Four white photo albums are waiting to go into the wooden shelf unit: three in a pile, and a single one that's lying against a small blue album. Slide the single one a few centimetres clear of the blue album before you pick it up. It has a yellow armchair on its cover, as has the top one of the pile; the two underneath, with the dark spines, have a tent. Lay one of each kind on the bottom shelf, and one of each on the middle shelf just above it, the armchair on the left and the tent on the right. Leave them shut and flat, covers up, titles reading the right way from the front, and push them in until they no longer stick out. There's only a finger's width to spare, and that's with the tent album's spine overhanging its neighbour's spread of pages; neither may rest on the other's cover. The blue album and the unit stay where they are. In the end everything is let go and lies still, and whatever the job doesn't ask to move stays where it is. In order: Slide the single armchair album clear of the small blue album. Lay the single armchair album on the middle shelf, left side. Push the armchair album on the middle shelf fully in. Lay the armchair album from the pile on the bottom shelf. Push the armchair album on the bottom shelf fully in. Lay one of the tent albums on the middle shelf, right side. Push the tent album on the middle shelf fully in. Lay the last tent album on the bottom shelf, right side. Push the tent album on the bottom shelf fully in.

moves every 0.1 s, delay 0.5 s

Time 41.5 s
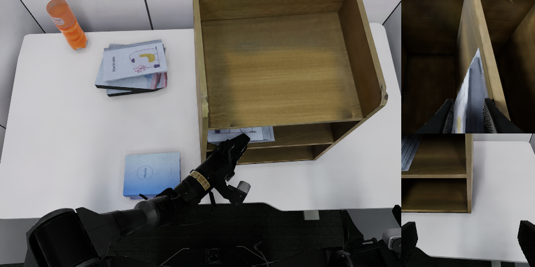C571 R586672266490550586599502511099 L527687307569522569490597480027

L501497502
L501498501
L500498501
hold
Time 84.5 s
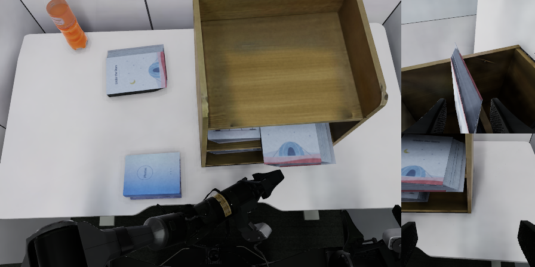C571 R586672266490550586599502511099 L544686286582530548468594496040

L510512497492499501500
L504520494493500504500
L500525493494501506500
L499527492495502507500
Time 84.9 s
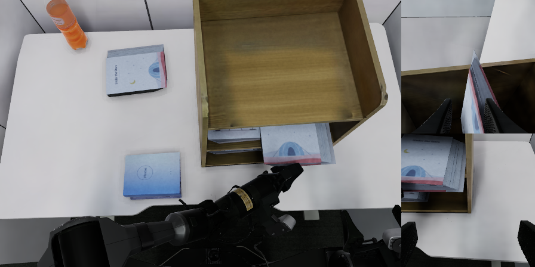C571 R586672266490550586599502511099 L555681289582526550477596487029

L499526492495502507500
L499526492495502507500
L499523493495502506500
L498518495496502505500
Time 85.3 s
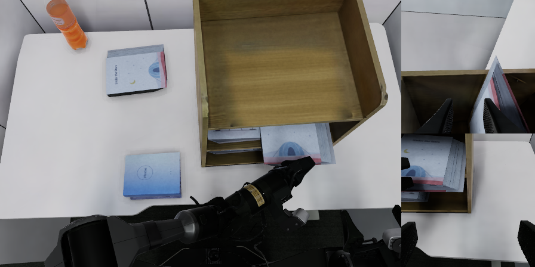C571 R586672266490550586599502511099 L559677291583522552484597484028

L498511497497501503500
L499505499
hold
hold
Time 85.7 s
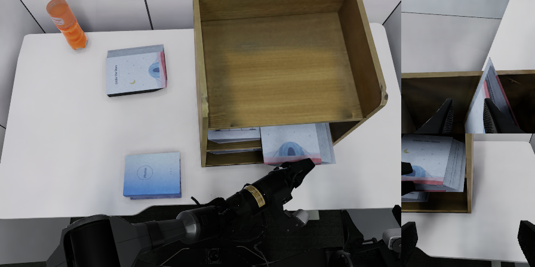C571 R586672266490550586599502511099 L560680290582525551481597482028

hold
L500502500
L500504500
L500505501
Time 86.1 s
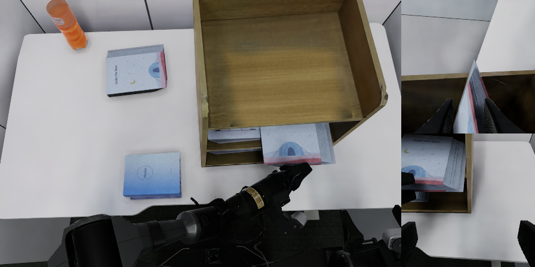C571 R586672266490550586599502511099 L559684289582530549478595479028

L500504501
L500500506
L500498511
L500496520
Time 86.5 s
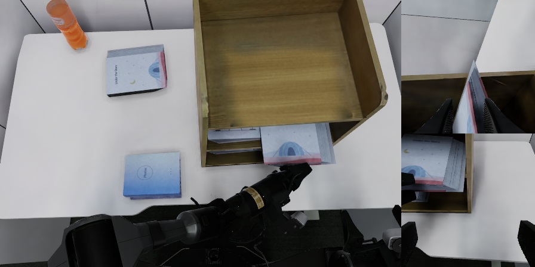C571 R586672266490550586599502511099 L559684289582530549478595479028

L499495528
L500494532
L501494533
L501494533
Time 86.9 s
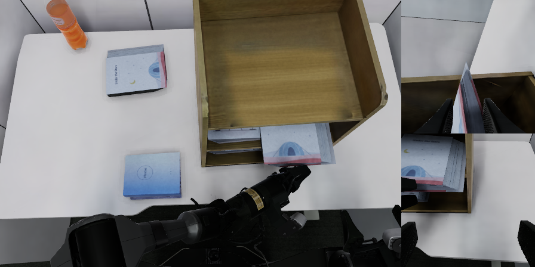C571 R586672266490550586599502511099 L559687288582531548477595478028

L500494535
L500494531
L500495528
L500495522
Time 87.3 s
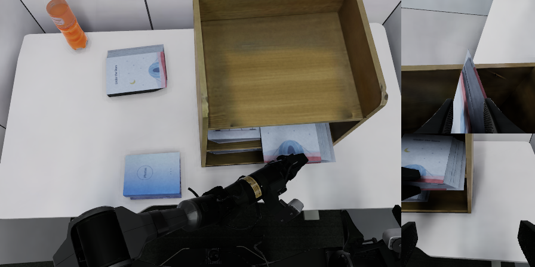C571 R586672266490550586599502511099 L558687296582531548477595478028

L500495517
L500494512
L500494508
L499494507
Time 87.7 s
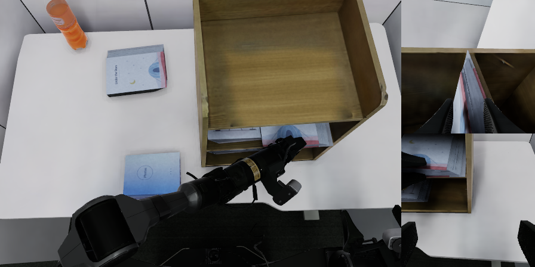C571 R586672266490550586599502511099 L558687305582531548477595478028

L499494506
L500494506
L500494506
L500495505
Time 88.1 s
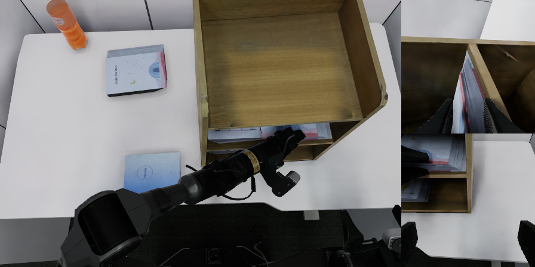C571 R586672266490550586599502511099 L558687309582531548477595478028

L500496504
L500497502
L500498501
hold
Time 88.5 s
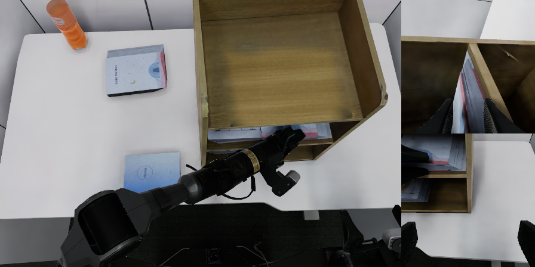C571 R586672266490550586599502511099 L558687310582531548477595478028

hold
L497499485498499496500
L494499471496498492500
L477500453489494489500
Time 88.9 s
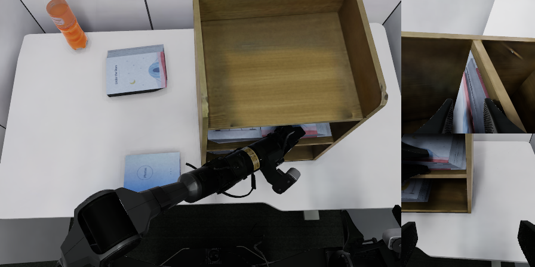C571 R586672266490550586599502511099 L558686311582530549477595478028

L463500440484491487500
L444502443480489491495
L431504452477489494495
L424505465477490498495
L422506472476492500500
L418507478476492502495
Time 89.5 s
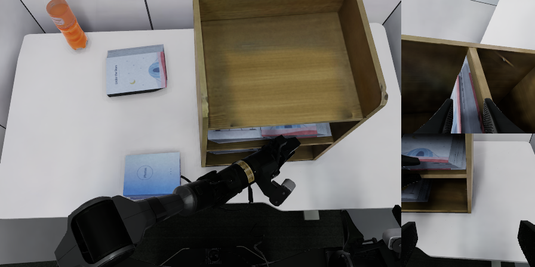C571 R586672266490550586599502511099 L554687302582528551486594470028

L413509482476491502500
L413511497475486502495
L416512508474482503500
L433509533475478504495
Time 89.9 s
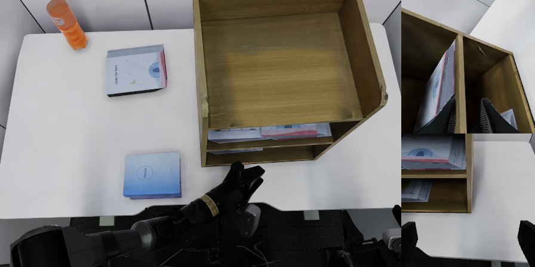C571 R586672266490550586599502511099 L531686286577534554499586448022

L448505552477476506500
L463501569479478505500
L470500577480480503500
L476507576481483502500
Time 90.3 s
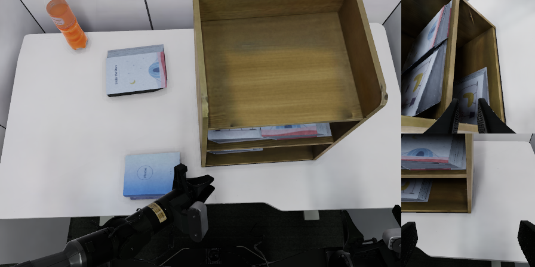C571 R586672266490550586599502511099 L503685283569547555508570429016

L480510573481485501500
L484514571482486500495
L486515570482486500495
L488515570483486499500
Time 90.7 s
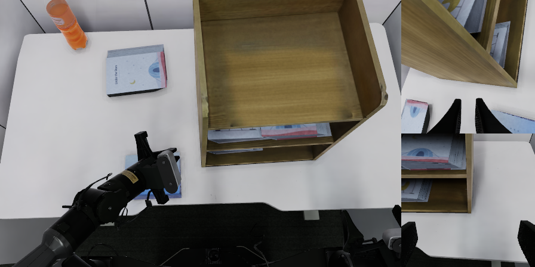C571 R586672266490550586599502511099 L484685303550563559530552420012

L489514571483486498500
L492522571485487499500
L495531570487487500500
L502547560489489501500
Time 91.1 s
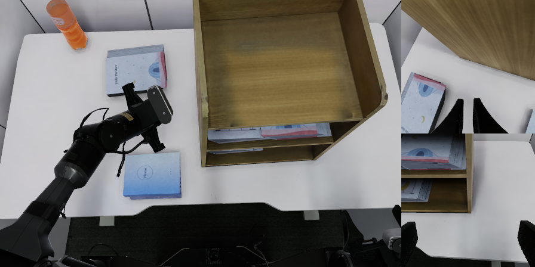C571 R586672266490550586599502511099 L476687331539574555546536419006

L508559551491491502500
L510559537492493502500
L511554527494494502500
L512540515496496502500
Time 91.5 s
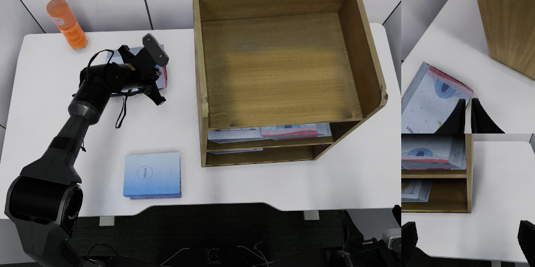C571 R586672266490550586599502511099 L472692358533581549560523423004

L513529509497497502500
L510515503
L507506499
L505502497
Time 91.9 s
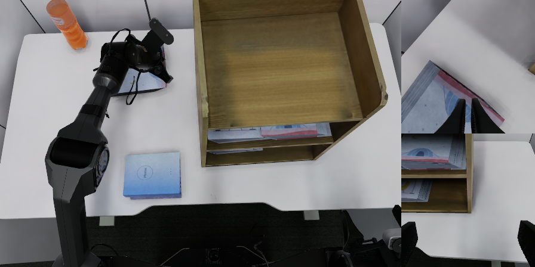C571 R586672266490550586599502511099 L471710376526585545569517429004

L505501496
L505501496
L505502495
L504502496
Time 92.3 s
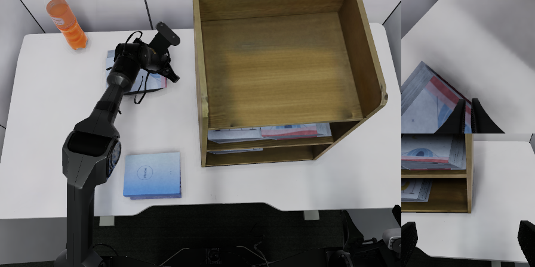C571 R586672266490550586599502511099 L473720380523587544571516432004

L503502497
L501501498
hold
hold
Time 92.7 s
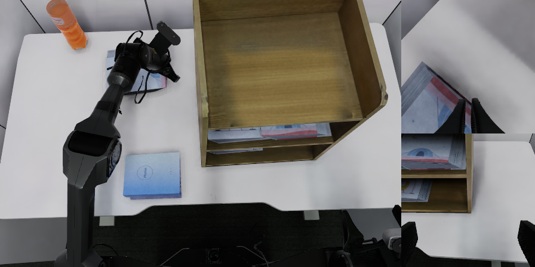C571 R586672266490550586599502511099 L473720380522587544571516432004

hold
L503507502
L505512506499501500500
L508519510
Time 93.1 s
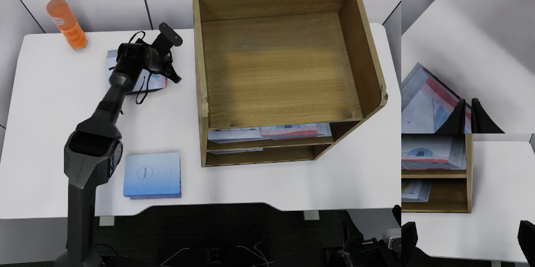C571 R586672266490550586599502511099 L474720380523587543571516431004

L509524512
L509525513
L509524513
L501517510
L494511507
L484504504
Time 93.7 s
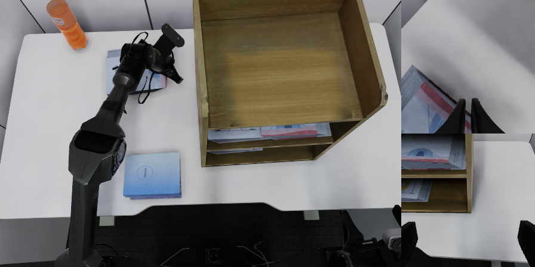C571 R586672266490550586599502511099 L476724381523588542570515431004

L476499503
L468499502
L462499502
L460501502
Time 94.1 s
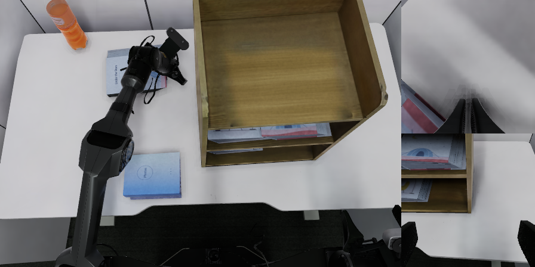C571 R586672266490550586599502511099 L478733384523588541570515430004

L461502501
L465503500
L468505499
L474505499
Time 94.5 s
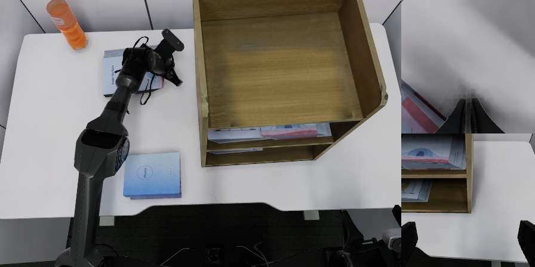C571 R586672266490550586599502511099 L473733384524588541569514429004

L478506499
L483502497
L487497494
L488489491
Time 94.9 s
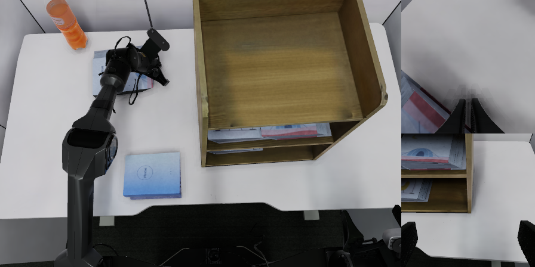C571 R586672266490550586599502511099 L464731384524587543570515430004

L490480489
L493476487502500509500
L496474485505500518500
L499477485508500524506
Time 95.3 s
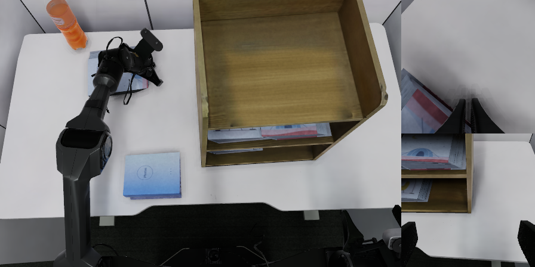C571 R586672266490550586599502511099 L460731383524587543570515430004

L503481485510501526506
L504483486512501525514
L503484487513501524512
L501490482511502524518
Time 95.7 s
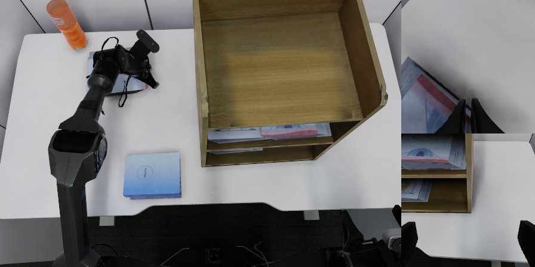C571 R586672266490550586599502511099 L458726378519589541569517430004

L499496476508503524513
L493502474506504525515
L487506475505505525510
L485505484506504522500
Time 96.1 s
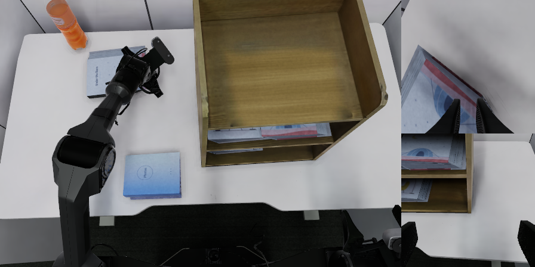C571 R586672266490550586599502511099 L459721371493588547558542431016

L486502492507503519500
L490499499507502514500
L493501502506502511500
L495503502503501507500
